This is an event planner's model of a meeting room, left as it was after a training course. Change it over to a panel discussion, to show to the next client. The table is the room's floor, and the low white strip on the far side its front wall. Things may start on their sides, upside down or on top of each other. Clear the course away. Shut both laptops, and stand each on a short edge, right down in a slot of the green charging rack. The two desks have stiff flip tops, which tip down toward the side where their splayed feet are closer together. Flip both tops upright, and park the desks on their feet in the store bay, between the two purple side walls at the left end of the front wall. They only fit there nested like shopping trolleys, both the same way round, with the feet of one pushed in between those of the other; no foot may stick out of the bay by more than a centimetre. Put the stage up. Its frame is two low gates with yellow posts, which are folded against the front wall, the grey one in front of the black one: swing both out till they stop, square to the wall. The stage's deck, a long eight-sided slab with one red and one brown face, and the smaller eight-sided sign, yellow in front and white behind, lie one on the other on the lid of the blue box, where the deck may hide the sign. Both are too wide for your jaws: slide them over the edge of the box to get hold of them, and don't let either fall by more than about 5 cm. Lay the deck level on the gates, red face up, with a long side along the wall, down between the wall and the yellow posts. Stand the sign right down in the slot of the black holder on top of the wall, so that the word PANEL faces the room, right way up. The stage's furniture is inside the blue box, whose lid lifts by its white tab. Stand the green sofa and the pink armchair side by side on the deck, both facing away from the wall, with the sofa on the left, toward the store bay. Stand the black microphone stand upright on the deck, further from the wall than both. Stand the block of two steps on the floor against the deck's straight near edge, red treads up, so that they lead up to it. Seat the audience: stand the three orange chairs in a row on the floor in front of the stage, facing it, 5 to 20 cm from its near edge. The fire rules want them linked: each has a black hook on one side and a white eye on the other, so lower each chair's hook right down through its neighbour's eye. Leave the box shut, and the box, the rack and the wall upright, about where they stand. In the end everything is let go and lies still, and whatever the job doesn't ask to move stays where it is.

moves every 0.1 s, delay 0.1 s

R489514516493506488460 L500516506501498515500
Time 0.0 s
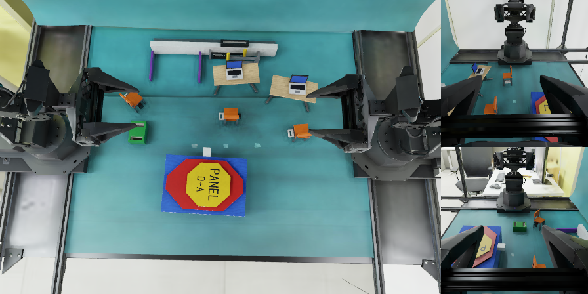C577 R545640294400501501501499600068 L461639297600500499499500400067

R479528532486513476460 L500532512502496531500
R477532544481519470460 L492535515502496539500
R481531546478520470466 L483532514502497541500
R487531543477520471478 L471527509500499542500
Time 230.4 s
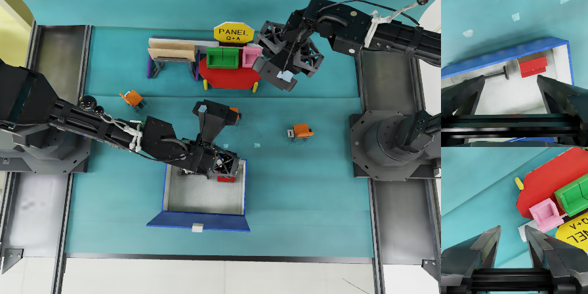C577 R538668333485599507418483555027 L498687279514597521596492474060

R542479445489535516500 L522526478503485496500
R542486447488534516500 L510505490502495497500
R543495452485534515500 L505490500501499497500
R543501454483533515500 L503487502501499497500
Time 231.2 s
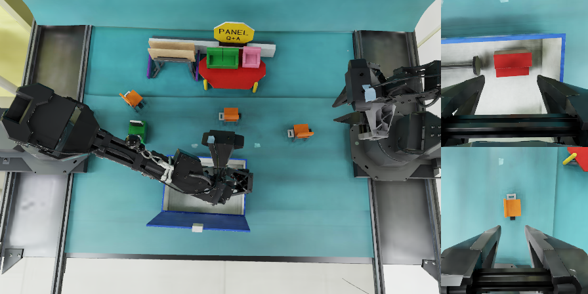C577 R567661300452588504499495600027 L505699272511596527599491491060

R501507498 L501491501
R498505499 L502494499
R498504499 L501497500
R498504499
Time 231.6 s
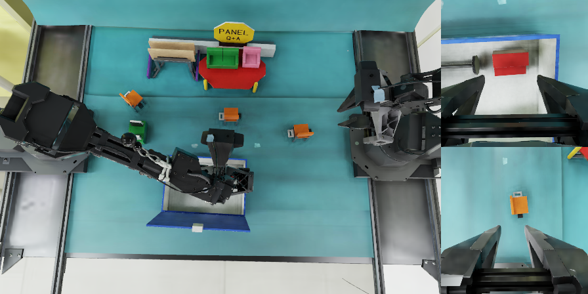C577 R569662299451587503503498600027 L505697272513595527599489491060

R499504500
R499503500
hold
hold
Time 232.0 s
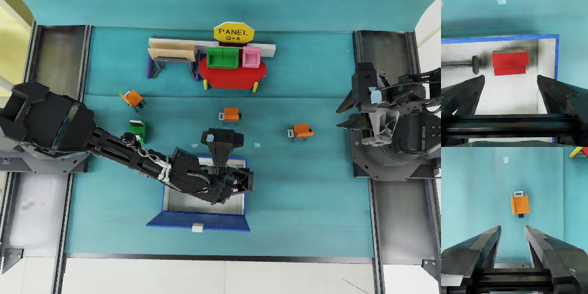C577 R568663299452588502503499600027 L505696272513595527599489491060

hold
hold
L500510504
L500519506
L498525509
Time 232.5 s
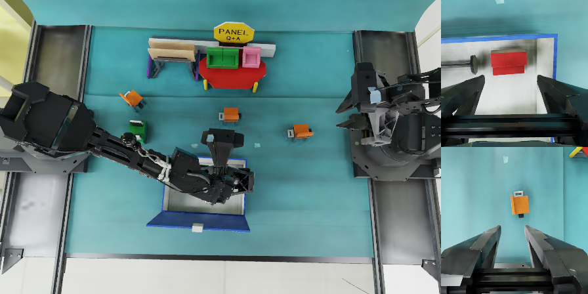C577 R568663299452588502503499600027 L506697271515595526599487491060

L496527511
L495528510501499504500
L495523509501499504500
L495521507501499504500
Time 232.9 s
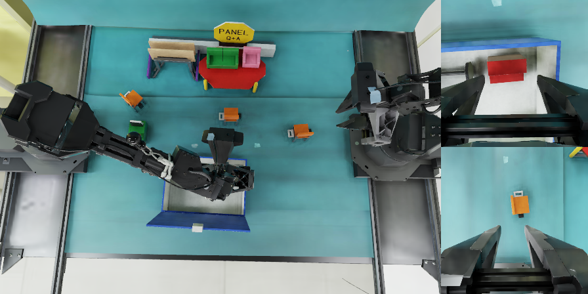C577 R568663299452588502503499600027 L507702273516595526599486491060

L495521507501500503500
L495522507501500503500
L495522507501500503500
L496516506501499503500
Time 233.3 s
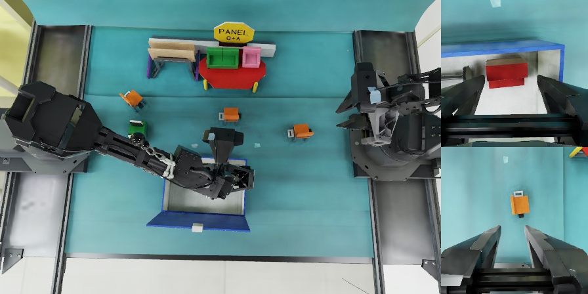C577 R568663299452588502503499600027 L507704274517595525598485491060

L497511505501499503500
L496510504
L496510503
L497509503
L497510503
L497510503
L497510504
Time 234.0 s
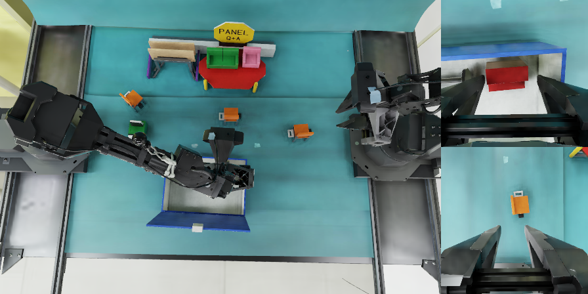C577 R568663299452588502503499600027 L507705274516595525599486491060

L498508504
L498505502
L499503501
hold
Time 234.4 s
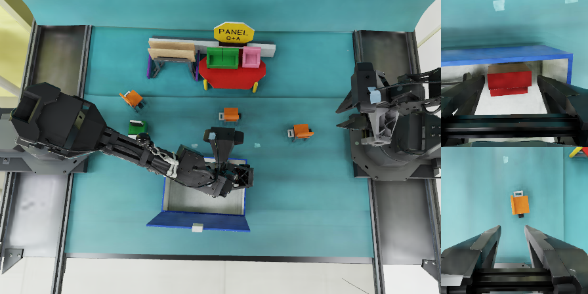C577 R568663299452588502503499600027 L507707275514595526599487492060

L498502499
L499501499
hold
L500500499500501500477
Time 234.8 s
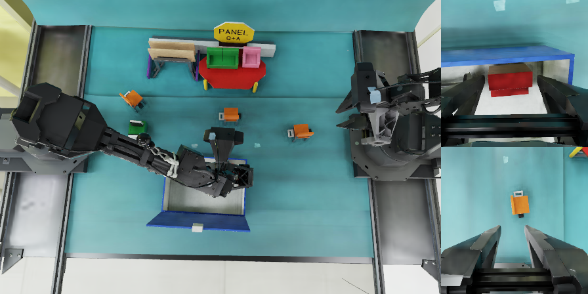C577 R568663299452588502503499600027 L507707275514595526599488492060

L499500500500500500477
L499500499500500500487
L499500499500500500490
L499500500500501500490
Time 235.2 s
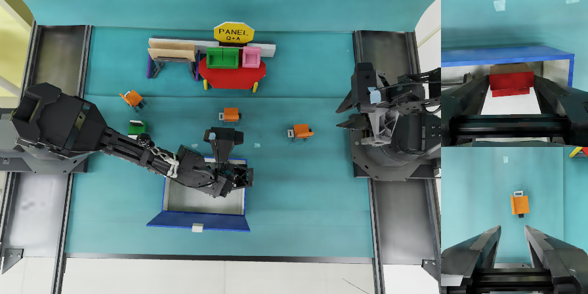C577 R568663299452588502503499600027 L507707275514595526599488492048

L499500499500500500490
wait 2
L500481500
L500463501
L501446500
L505436498499501497490
L511442512498501496490
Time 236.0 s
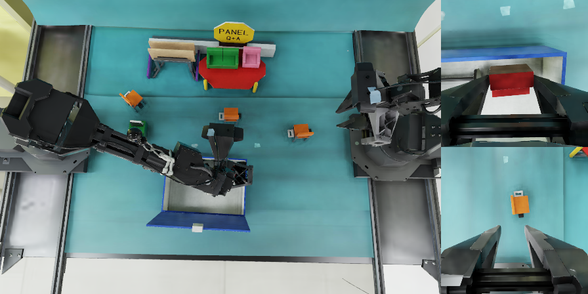C577 R568663299452588502503499600027 L505695276512596527599490492048

L515451526498500496490
L525459549498498492490
L531464565497498488490
L532465573498498486490
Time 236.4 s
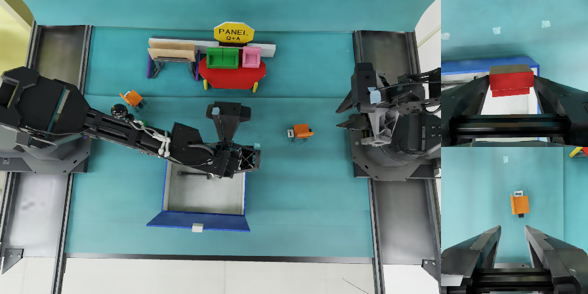C577 R568663299452588502503499600027 L511684289516595525599485491048

L529465574499498485490
L519481573501498489490
L512496571502499493490
L499522563501499500490
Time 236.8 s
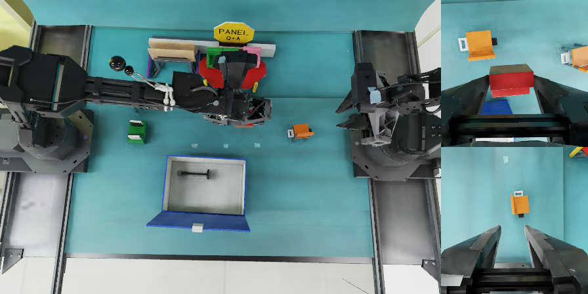C577 R568663299452588502503499600027 L518680314527593525596474492048

L490543554500499506490
L481561540499500512490
L476567532498500514490
L483544518499500509490
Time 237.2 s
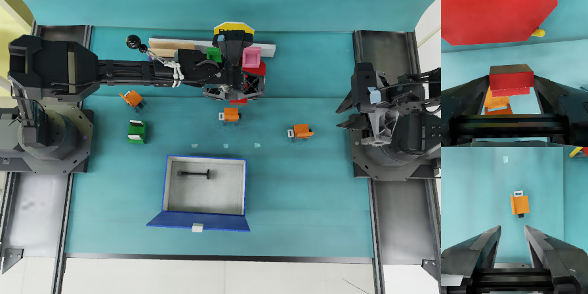C577 R568663299452588502503499600027 L512698330516595525599486493048

L493520509499499504490
L500504503
L501502502
L502500500
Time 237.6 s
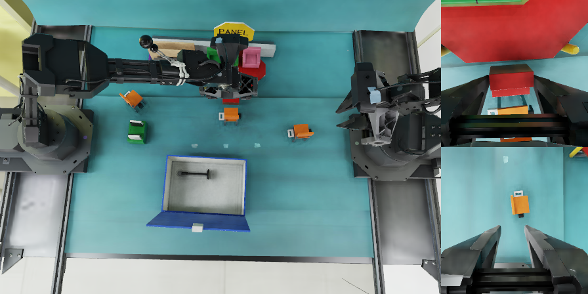C577 R568663299452588502503499600027 L510703333512596525599489494048

L502499501
L503499501
L502499501
L503498501
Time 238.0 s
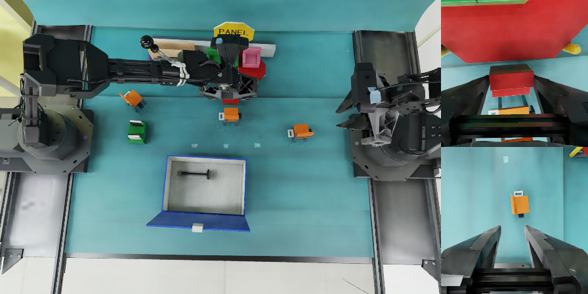C577 R568663299452588502503499600027 L510703332511596524599490494048

L502498501
L501498501
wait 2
L499501502501500499490
L499503502
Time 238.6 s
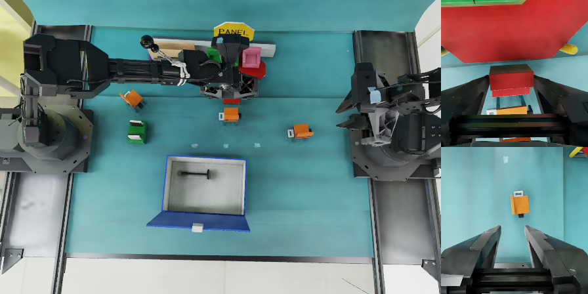C577 R568663299452588502503499600027 L511703333512596525599489494048

L497509503
L495515502
L494517502
L495514502
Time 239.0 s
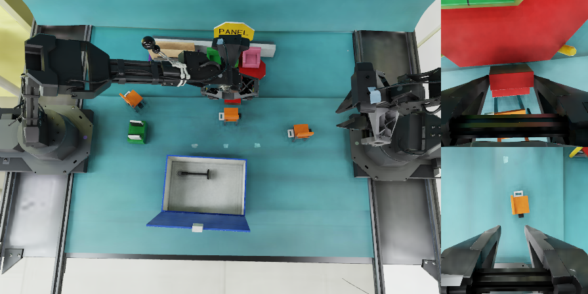C577 R568663299452588502503499600027 L511705333514596525599487493048

L495513503
L494512504
L494512505
L495510504
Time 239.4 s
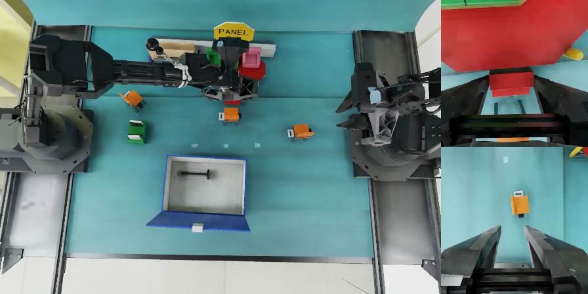C577 R568663299452588502503499600027 L511708334514596525599487493048

L496505504
L497502503
L497500502
L498501501
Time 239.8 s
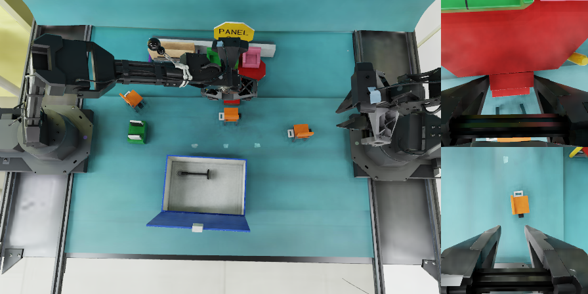C577 R568663299452588502503499600027 L511709334513596525599488493048

hold
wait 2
L499501500
hold
L500500500501500499520
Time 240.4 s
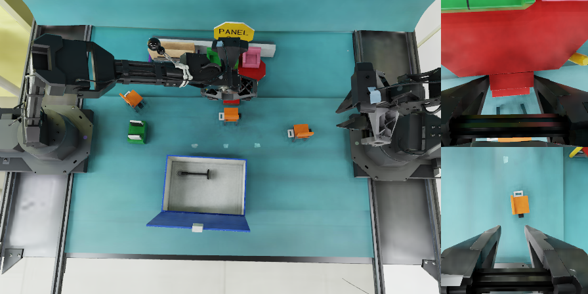C577 R568663299452588502503499600027 L511709334513596525599488493048

L500501500501500500520
L499502499500500500514
L499501498
L499501498
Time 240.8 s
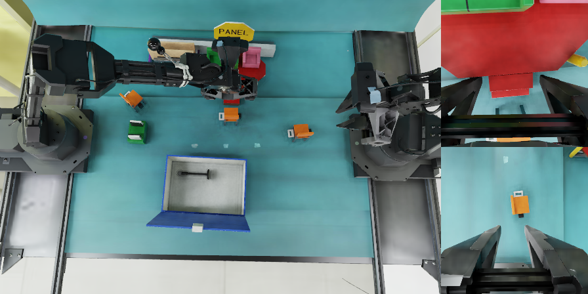C577 R568663299452588502503499600027 L511709335514596526599488493067

L498501498
L499501499
L498489496
L498478494
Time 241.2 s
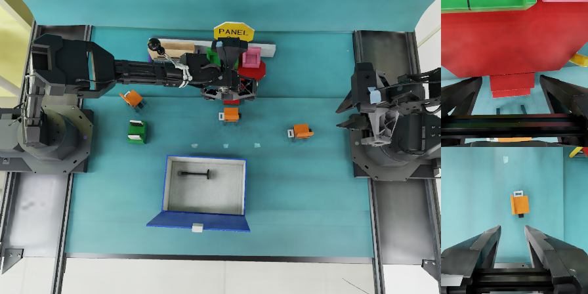C577 R568663299452588502503499600027 L510709335513596525599488494067

L496465485501504500460
L496456475502509499460
L500452456506521497473
L503450443508530494492
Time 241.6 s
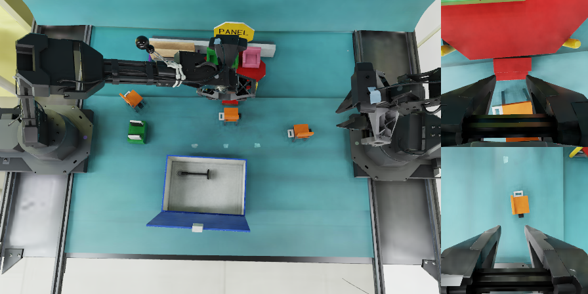C577 R568663299452588502503499600027 L508698328515595526598489485028

L505443439510534490500
L505439443510532488500
L501435448510530486500
L496436450510529486500
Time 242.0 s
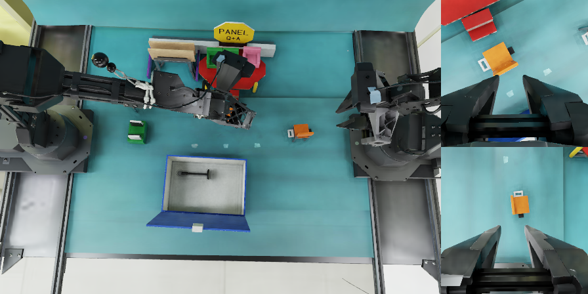C577 R568663299452588502503499600027 L510678307537589526583481447027

L488443446511531487500
L483450441512533489500
L475481440514535496500
L469509442516536502500
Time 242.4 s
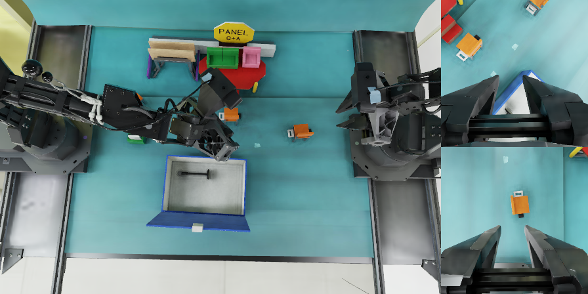C577 R568663299452588502503499600027 L504662288557580519553482417027

L467539454516532509500
L467554465515526512500
L466565478514521515500
L464571485514519518500
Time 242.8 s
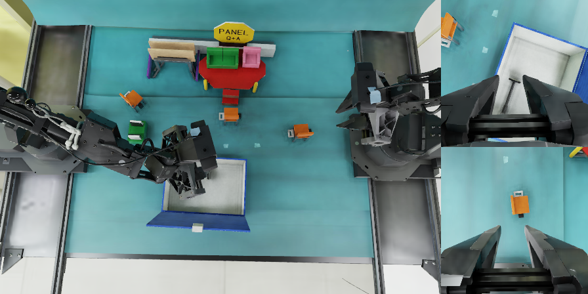C577 R568663299452588502503499600027 L492677274552584515523503403027

L461571492513516519500
L459571496513515520500
L473547498509510513500
L487524498504505507500
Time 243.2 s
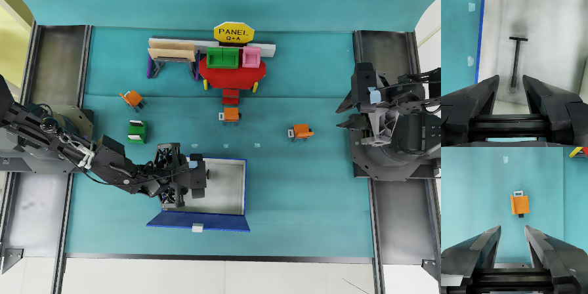C577 R568663299452588502503499600027 L480699272537591520505520402027

L496510499502502502500
L498506500
L497506499
L498506500
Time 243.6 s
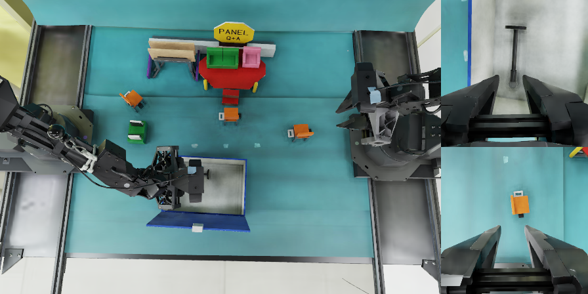C577 R568663299452588502503499600027 L479700273536591521503521402027

L498504499
L499502499
hold
hold
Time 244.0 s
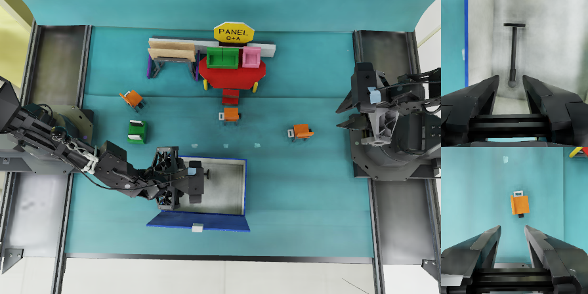C577 R568663299452588502503499600027 L479701272535591521502522402027

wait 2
L502510502
L504517503500500501500
L505519504
L505517505
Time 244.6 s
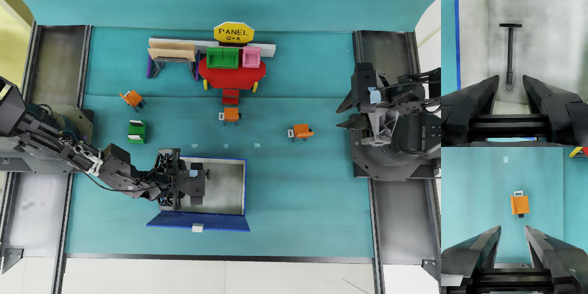C577 R568663299452588502503499600027 L479706272535591521501522402027

L505513505
L504510505
L504508505
L505508505
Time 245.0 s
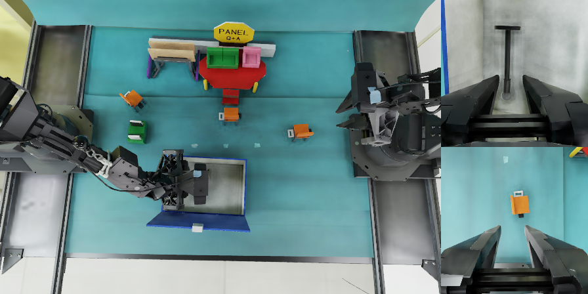C577 R568663299452588502503499600027 L480710272535591521501522402027

L505507505
L507505504
L505502503
L503501503
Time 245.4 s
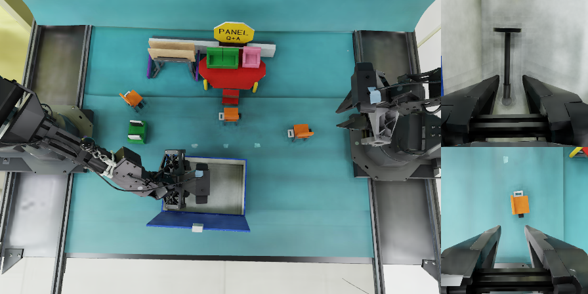C577 R568663299452588502503499600027 L481712273535591521500522402026

L503500503
L503501503
L503500504
L503501504
L503500504
L503500503
L502501503
L502500503
L501501503
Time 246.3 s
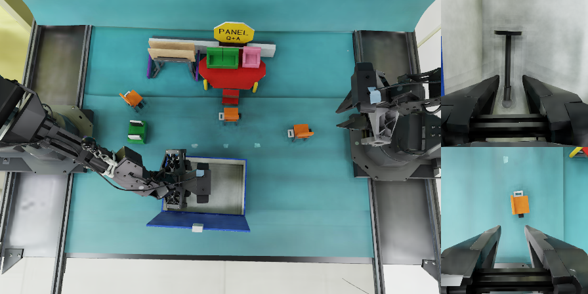C577 R568663299452588502503499600027 L482712273535591521501522402026

L500501502
L501501503
L501500502
L502500502
L501501503
L501500503
L501500502
L501501502
L501501502499499500474
L501501502499499500474
L500500503500499500487
hold
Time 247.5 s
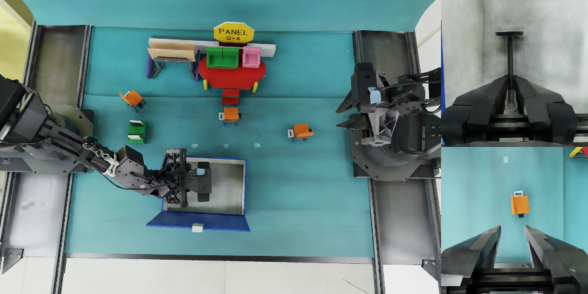C577 R568663299452588502503499600027 L482712274535592520502521402005

hold
hold
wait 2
L500480498
L500460499
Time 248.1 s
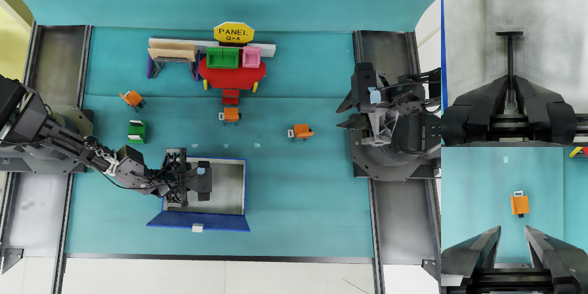C577 R568663299452588502503499600027 L481712274534592521502522402004

L502444498
L504439496498500498496
L508448511506506499496
L513458525514512500496
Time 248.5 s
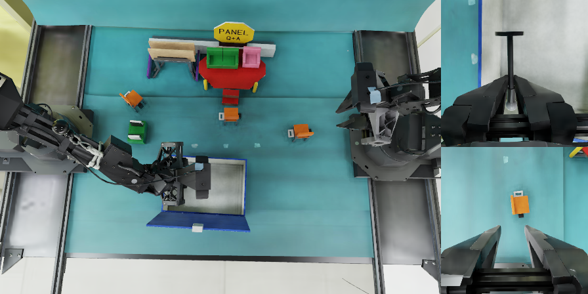C577 R568663299452588502503499600027 L481694276533592523499525403004

L519472544524518502496
L523481555530522504496
L525484560533524506496
L525484560535524507496
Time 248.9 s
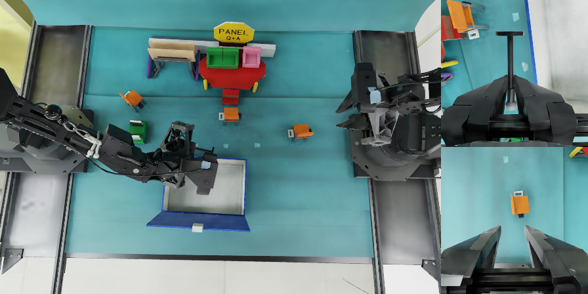C577 R568663299452588502503499600027 L487688293536582543473554420004

L524481558535523509496
L523478555535522511496
L521478553535521514496
L520479551535520515496
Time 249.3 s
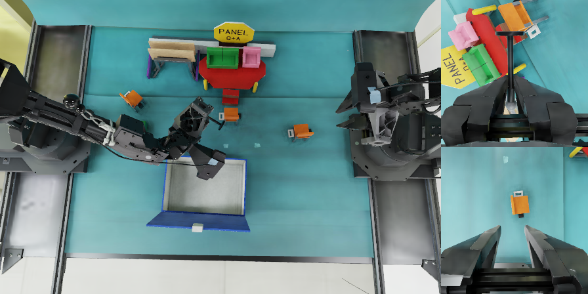C577 R568663299452588502503499600027 L495682313541565564445574461004

L519482547535518517496
L518484544534517518496
L517489540533516521496
L517494538533516522496
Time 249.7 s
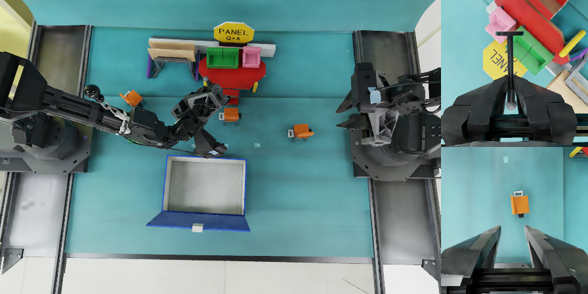C577 R568663299452588502503499600027 L500678330544545577424564506004

L515503535531515524496
L514509531530514526496
L512521527529514529496
L511529525528514530496
